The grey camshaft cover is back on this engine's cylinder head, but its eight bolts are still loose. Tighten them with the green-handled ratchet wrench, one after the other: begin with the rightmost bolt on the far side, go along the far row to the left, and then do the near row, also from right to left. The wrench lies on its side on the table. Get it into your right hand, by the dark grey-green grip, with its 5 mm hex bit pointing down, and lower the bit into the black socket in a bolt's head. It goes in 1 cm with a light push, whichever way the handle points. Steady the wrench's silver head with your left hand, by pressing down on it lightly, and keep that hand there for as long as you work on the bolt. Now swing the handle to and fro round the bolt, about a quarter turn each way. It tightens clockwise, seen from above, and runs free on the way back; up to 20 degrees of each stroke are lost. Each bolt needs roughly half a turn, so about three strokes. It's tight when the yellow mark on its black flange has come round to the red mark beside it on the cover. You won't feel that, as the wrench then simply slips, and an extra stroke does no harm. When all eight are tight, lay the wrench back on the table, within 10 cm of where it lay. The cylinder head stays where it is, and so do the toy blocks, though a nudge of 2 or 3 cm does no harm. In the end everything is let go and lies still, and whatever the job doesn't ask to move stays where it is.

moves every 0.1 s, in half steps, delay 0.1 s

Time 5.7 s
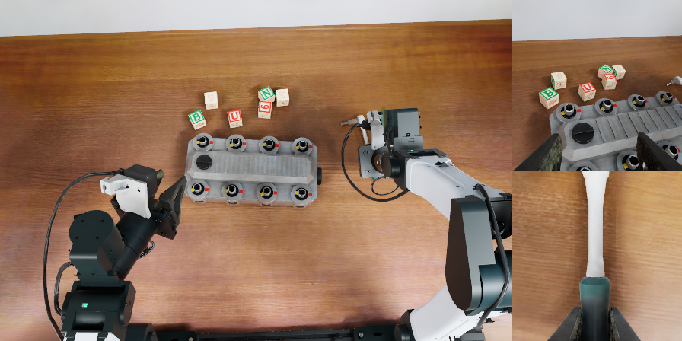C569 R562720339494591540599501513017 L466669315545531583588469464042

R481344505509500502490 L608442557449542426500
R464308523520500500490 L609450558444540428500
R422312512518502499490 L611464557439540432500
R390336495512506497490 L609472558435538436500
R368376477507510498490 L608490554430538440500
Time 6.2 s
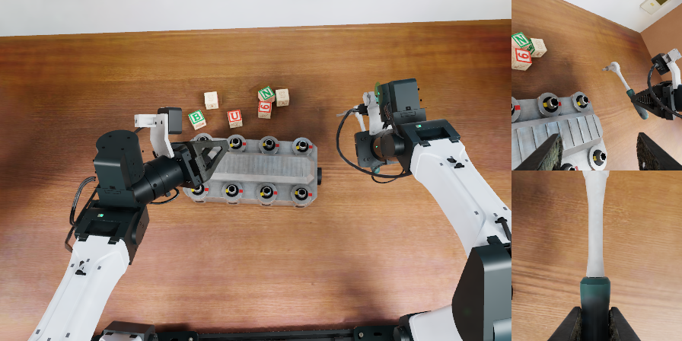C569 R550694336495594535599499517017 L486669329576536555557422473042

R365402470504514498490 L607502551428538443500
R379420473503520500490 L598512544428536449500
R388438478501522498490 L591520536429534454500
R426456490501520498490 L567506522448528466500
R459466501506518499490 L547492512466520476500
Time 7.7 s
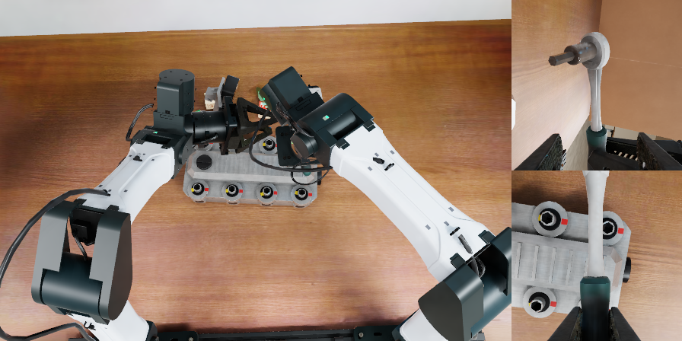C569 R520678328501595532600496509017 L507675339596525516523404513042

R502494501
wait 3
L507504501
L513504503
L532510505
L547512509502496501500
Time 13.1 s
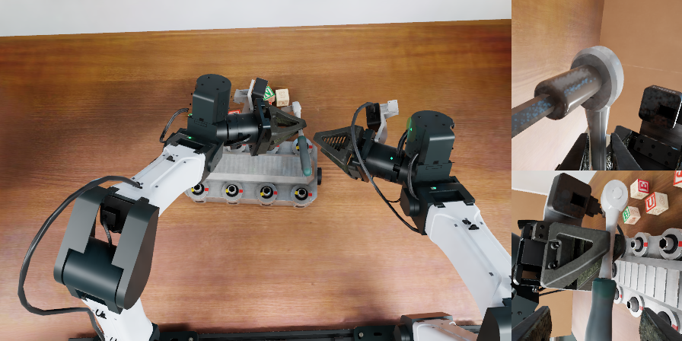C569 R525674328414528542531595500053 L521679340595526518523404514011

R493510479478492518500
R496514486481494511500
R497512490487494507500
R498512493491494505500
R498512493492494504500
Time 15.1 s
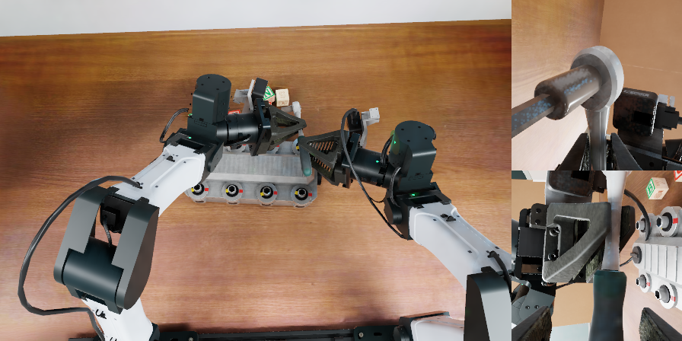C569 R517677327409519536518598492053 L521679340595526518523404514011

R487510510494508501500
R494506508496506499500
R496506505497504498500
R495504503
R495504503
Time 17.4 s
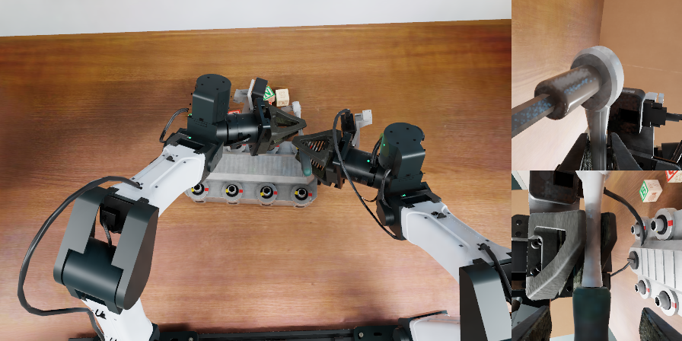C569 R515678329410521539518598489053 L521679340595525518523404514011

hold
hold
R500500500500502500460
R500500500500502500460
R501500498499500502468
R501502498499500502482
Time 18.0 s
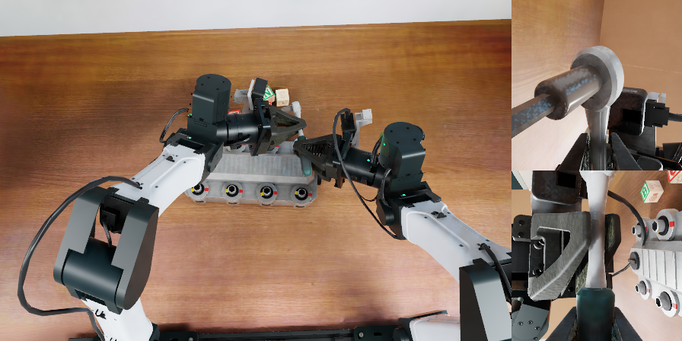C569 R515678329410521539518598490019 L521679340595526518523404514011

R501502498499500502482
R501502498499500502482
L500500500500500500524
L500500500500500500524
L500500500500500500517
L502506501
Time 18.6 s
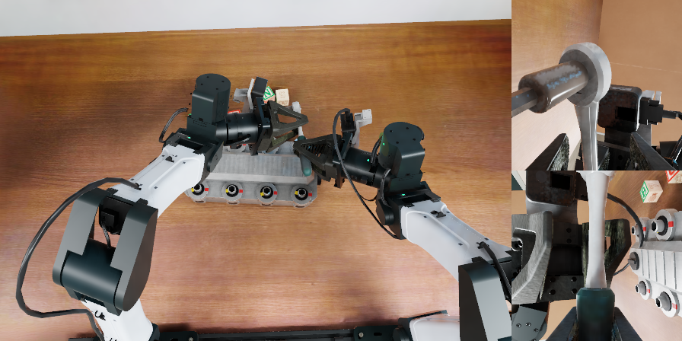C569 R515678329410520539517598489019 L521678340595525518523404513034

L500508503
L500508503
L490504500
L478502498
L453496491
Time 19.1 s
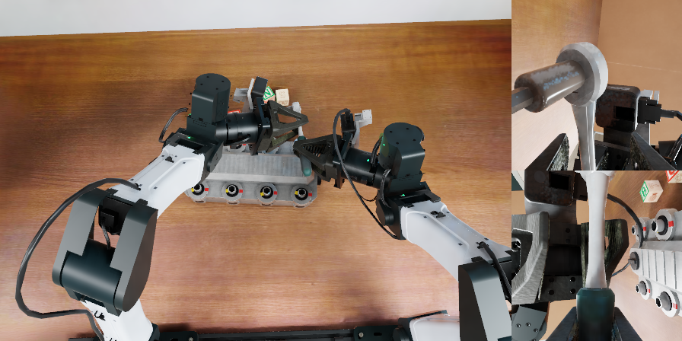C569 R515679329410521539517598488019 L520679339595526517523404514034

L427486486
R504500498505496497490 L431480491
R508504499509492492490 L452480493507502498500
R523514500525476479490 L479492491506504499500
R538516507540462468490 L489502491
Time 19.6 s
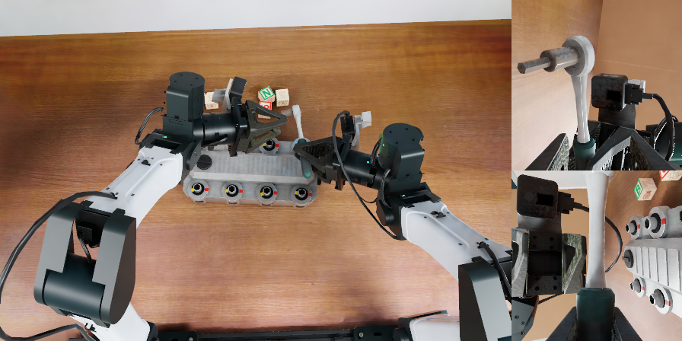C569 R518685327411529534525596485019 L510676338595525518523404514034

R546504519564446464490 L497504498502504504466
R547492524584432462490 L502502501502506507466
R546484529597424461490 L511494509507510511489
R548484533602418461490 L520482520514512514500
R553486539605414458490 L526484525518514516500
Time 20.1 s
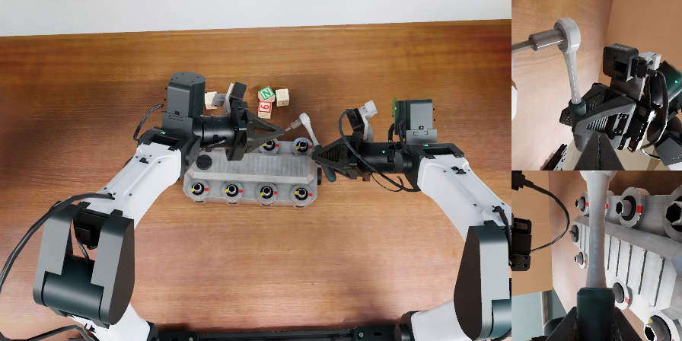C569 R527689328412545513546588512019 L510675337594531513529406518000

R558492546607412455490 L530500526516516518500
R560498550608410450490 L532510528514516521500
R557502550604412449490 L529512528514514521500
R553502546594416449490 L529510528517514521500
R547500540581424449490 L529510528517514521500
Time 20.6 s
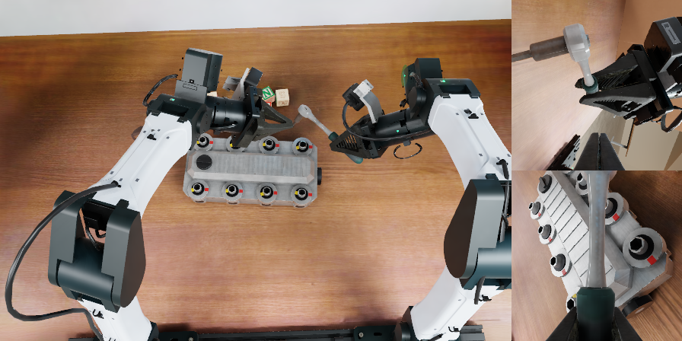C569 R538688336428569501544545578019 L516673339590543503542410512000

R541498535571428449490 L531512529514516521500
R536496531564430448490 L531514529514516521500
R524500521552440454490 L529518528514514521500
R516504515541448461490 L526524525512514520500
R509514507525466474490 L521544522510510516500
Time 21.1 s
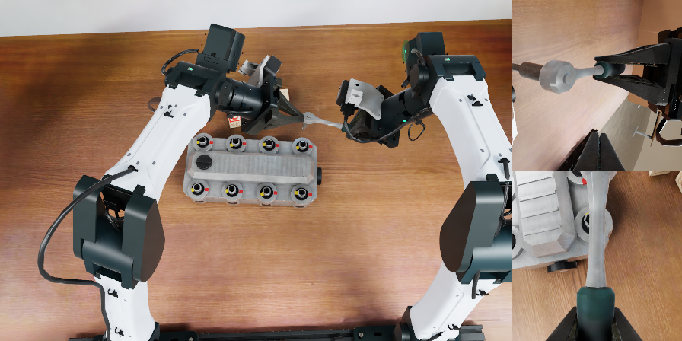C569 R544689340449586504519507598019 L520672341585553496553415506000

R504518508517478485490 L514564521510508510500
R500516500507488495490 L509566515505504509500
R496518489498492499490 L504564511502502507500
R492510491 L505556504498502506500
R491506493 L504550501495502506500
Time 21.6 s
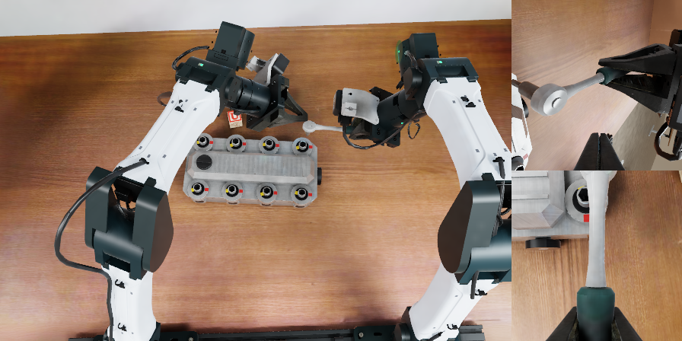C569 R546692342454589507511497599019 L521677343583555497555416499000

R491502493 L503542502495502506500
R491502493 L503542502495502506500
R491502493 L504542501495502506500
R491502493 L503540502496502505500
R492502494 L504532501
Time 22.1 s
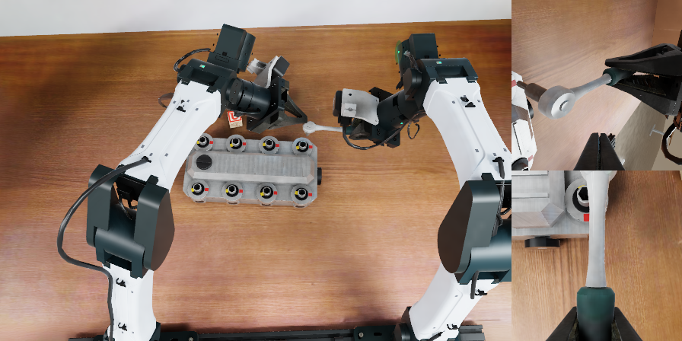C569 R545692342454589507510497599019 L522681343583556496556417500000

R495502493 L502518501
R495502493 L500508500
R497502495
R495502496
R497502498
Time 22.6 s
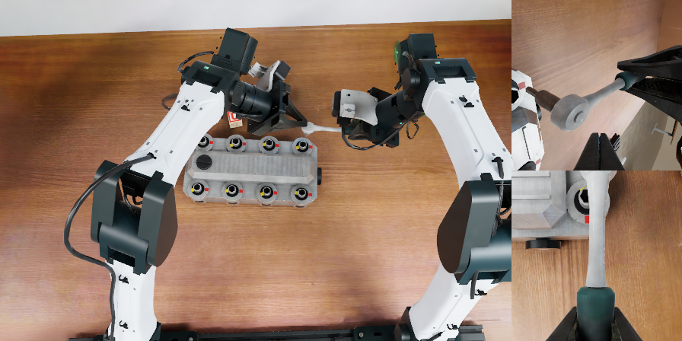C569 R545692342454589507510497599019 L522682343582557495557418500000

R497502498
hold
hold
hold
hold
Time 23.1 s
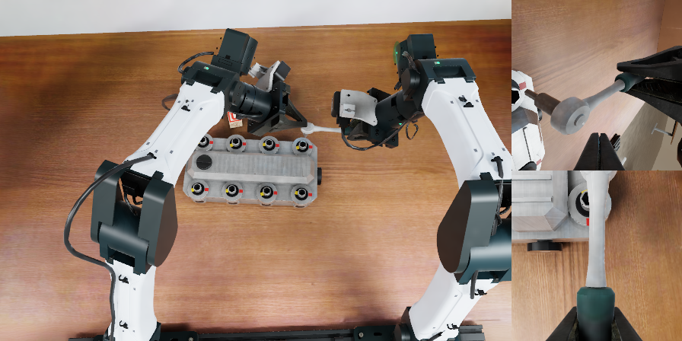C569 R544692342453588506509498600019 L522682343582557495557418500000

hold
R500502500
R501504498 L503500500
R501512496496502502490 L504510501
R499518494492500504490 L506518499
R502520494491502505490 L508528496
R502522497492502507490 L509532495
R504514498495502506490 L508526496
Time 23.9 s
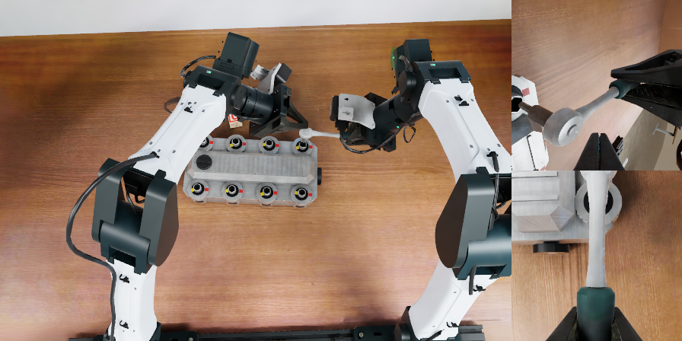C569 R544696340452588501509504600019 L523686343583556496556417498000

R503508500 L505520497
R506502502 L503510500
R508498503 L502504501
R508498503
R509498505
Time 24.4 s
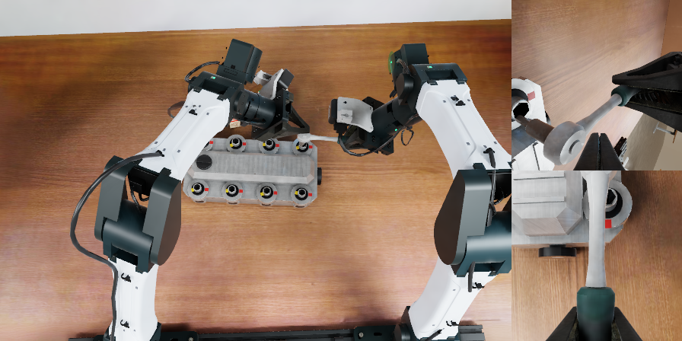C569 R543698339450587499509506599019 L523689343582557495557418499000

R509498505
R509498505
R508498503
R503498502
hold
hold
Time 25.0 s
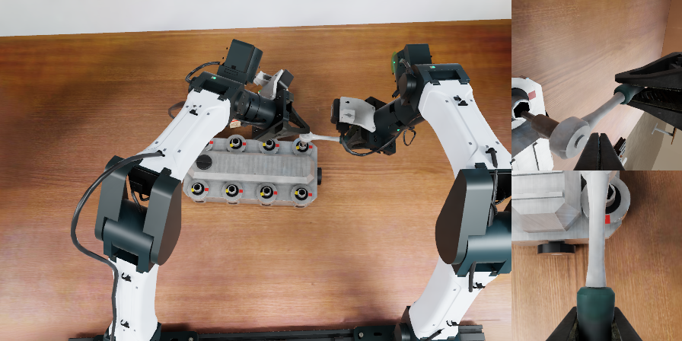C569 R544698339450587500510506599019 L524689343582557495557418500000

hold
R500498503
hold
R502496504
R502496507 L500498500
R502496507
R501496508 L500496500
R501496508
R501496508
R501496508
R501496508
R500494510
R501494508
R499494504
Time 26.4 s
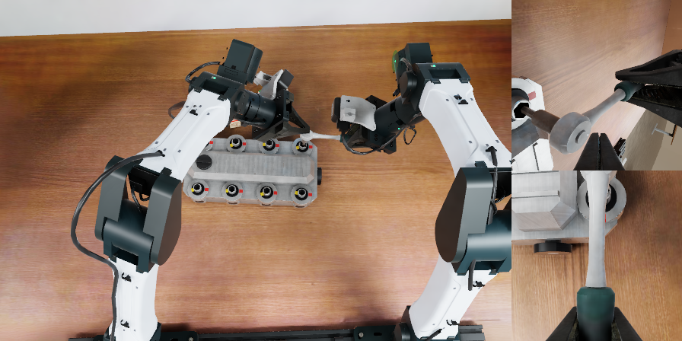C569 R544698341450586501510505599019 L524689343582557495557418500000

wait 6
R501500498
R500500497
R501500496
R501500496
R499500494 L498496499
R501500496
R499500494
R499500494
R499500494
R501500493
R501500493
R501498496
R500496497
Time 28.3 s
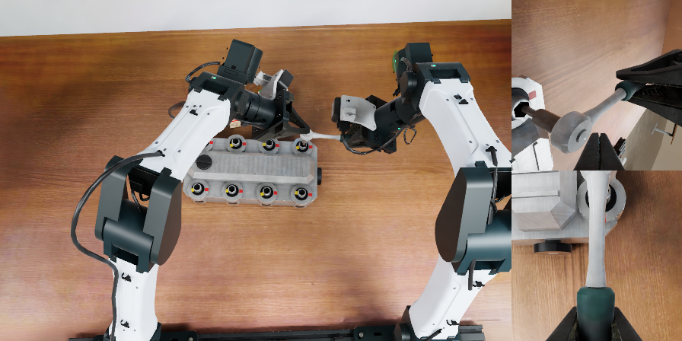C569 R544698340450586500510506599019 L524689343582557495557418500000

R500496500
R500496500
R500494500
R500494500
R500494500
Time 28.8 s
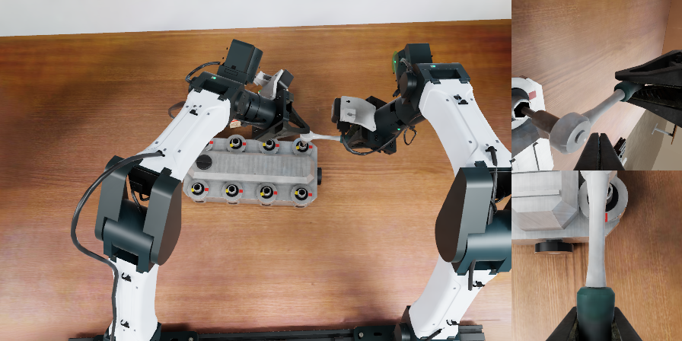C569 R544698340450586500510506599019 L524689343582557495557418500000

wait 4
R500504500497500500490 L500498500
R500506500 L500500500
R500512503497500500490 L500506500
R502518501494500501490 L500510500
R500520500493500499490 L500516500
R500524500493500499490 L500522500
R502524501493500499490 L500522497
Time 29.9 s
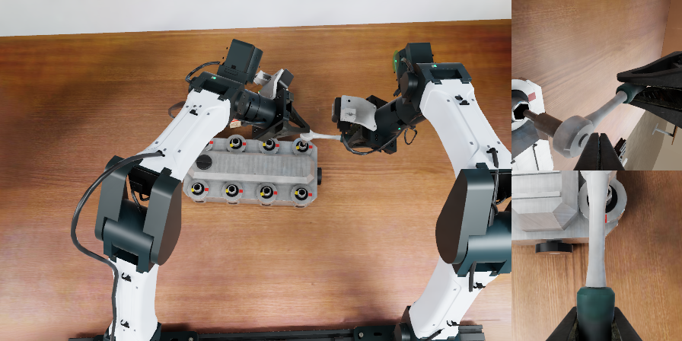C569 R544697340450586500510505599019 L524689343582557496557418499000

R500524500493500499490 L498522496
R500524500493500499490 L498520496
R500522500493500499490 L500518497
R500522500493500499490 L500516497
R500522500493500499490 L500516497
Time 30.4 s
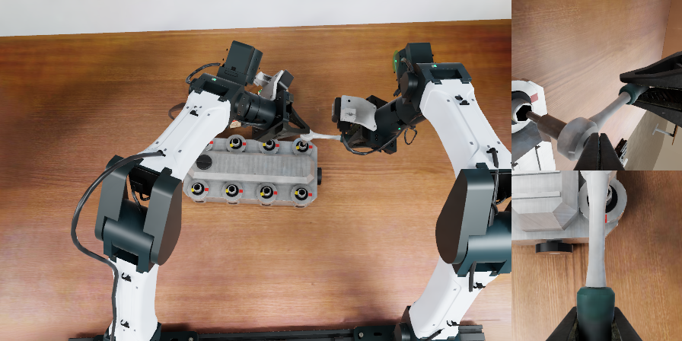C569 R544697340450586500510505599019 L524690343582557496557418499000

R502522501493500499490 L498514499
R500518503 L498512499
R500510503 L500508500
R502508501 L501508498
R502504501 L500506500
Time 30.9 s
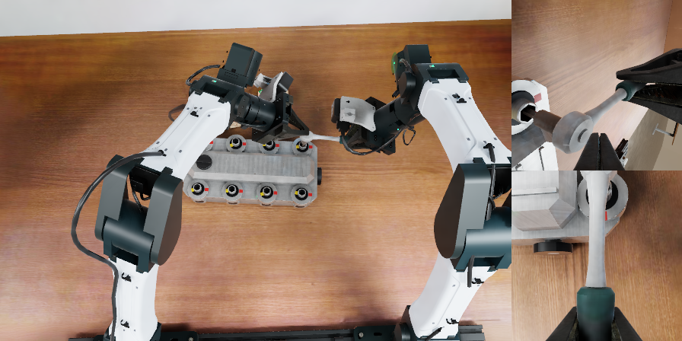C569 R544700340449586498510508599019 L523691342582557495557418500000

R502504501 L500506500
L500506500
R503502500 L500506500
R504502501 L500506500
R504502501 L500506500
L500506500
L500508500
L500512500
L500520500
L500526500
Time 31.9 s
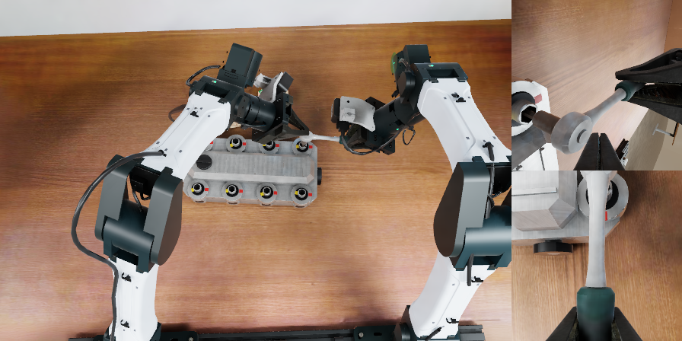C569 R544700340449586498510508599019 L524691343582557496557418499000

R502502494501506498490 L498526499
R500502490502512501490 L498526499
R497502465500538503490 L500520497
R493496444500564503490 L501516498
R483492428498592503490 L500514500
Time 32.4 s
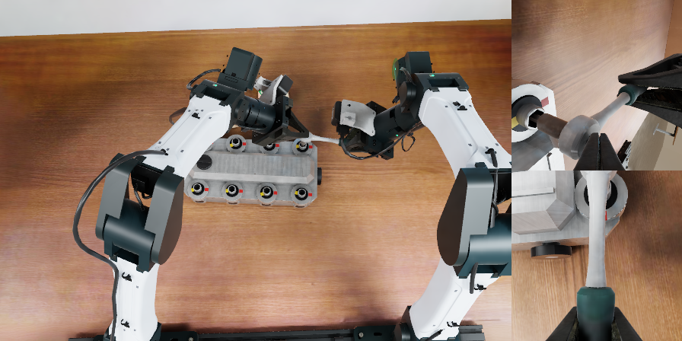C569 R544701337447585508522504598019 L524693342583556496556417499000

R472488422492608504490 L500514500
R458486424488618506490 L500514500
R450488430487622510490 L500514500
R440490440489624511490 L497514500
R432492447492624514490 L497512500
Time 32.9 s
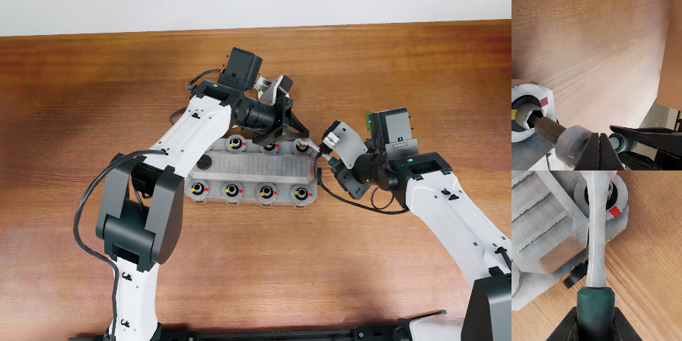C569 R536700325469586540577498564019 L524693342583556495556417499000

R433496462493618515490 L497512500
R436500475495612516490 L497512500
R451500487496586518490 L497510500
R468500495498562516490 L497510500
R490500497499532514490 L496508502
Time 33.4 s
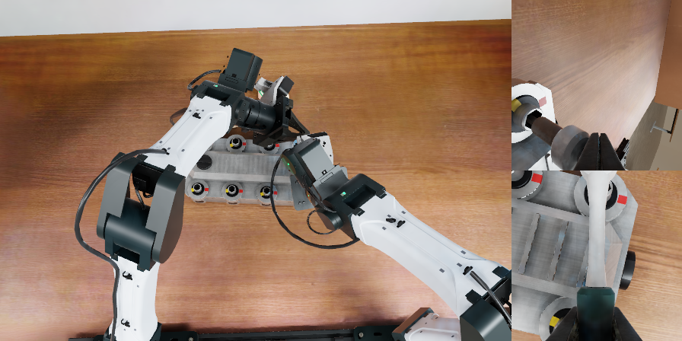C569 R524700321496587549599498511019 L524693342583555494555416499000

R502500497500512513490 L496508502
R527498498503476510490 L499508502
R547496499503448510490 L499508502
R565496508502418507490 L496508502
R575496518503402502490 L496508502
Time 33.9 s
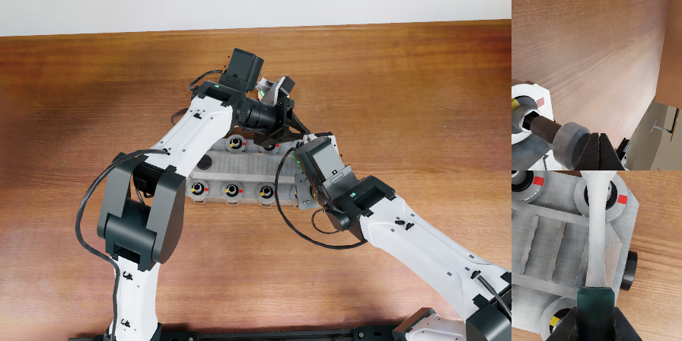C569 R529700321481587546596506528019 L525693342583555494555416498000

R573498530506392499490 L496508502
R570500540508390499490 L496508502
R559498554512386497490 L496510502
R551500561515384497490 L496508502
R538500565517388495490 L494510501
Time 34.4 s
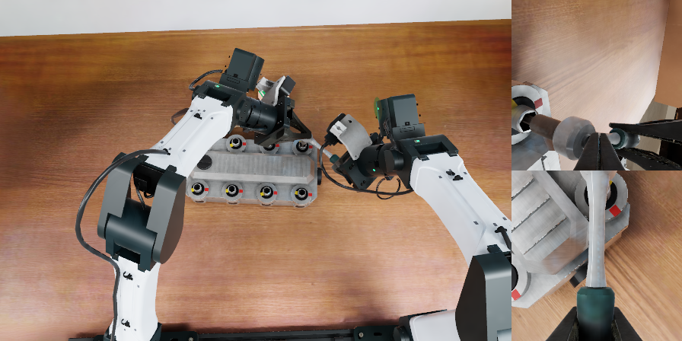C569 R541700330453586518557514581019 L525693342584555494555416498000

R525498568518394496490 L494510501
R515498552520418498490 L494510501
R506500538521442499490 L494510501
R502500514517472501490 L494510501
R501500498512494501490 L494510501
